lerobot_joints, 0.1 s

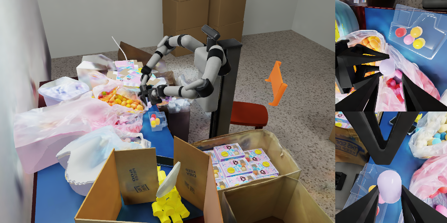R joints -34 69 -55 -112 24 -3 -52, 369 -105 178, -5 76 -65, 100 8 1, 32. L joints -61 42 -77 -109 -36 -24 -35, 357 -59 221, 3 -57 -82, -5 82 -57, 36. Camera 856 1552 1296, -29 -77 -56, -94 35 0
{"right_j1.pos": -34.1, "right_j2.pos": 68.7, "right_j3.pos": -55.0, "right_j4.pos": -111.9, "right_j5.pos": 23.7, "right_j6.pos": -2.7, "right_j7.pos": -51.6, "right_grip.pos": 36, "left_j1.pos": -61.2, "left_j2.pos": 42.2, "left_j3.pos": -76.9, "left_j4.pos": -108.8, "left_j5.pos": -35.8, "left_j6.pos": -23.8, "left_j7.pos": -35.4, "left_grip.pos": 40}

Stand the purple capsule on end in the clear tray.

{"right_j1.pos": -34.3, "right_j2.pos": 68.9, "right_j3.pos": -55.3, "right_j4.pos": -113.0, "right_j5.pos": 24.6, "right_j6.pos": -2.5, "right_j7.pos": -51.0, "right_grip.pos": 29, "left_j1.pos": -61.2, "left_j2.pos": 42.3, "left_j3.pos": -76.7, "left_j4.pos": -108.9, "left_j5.pos": -35.6, "left_j6.pos": -23.6, "left_j7.pos": -35.5, "left_grip.pos": 39}
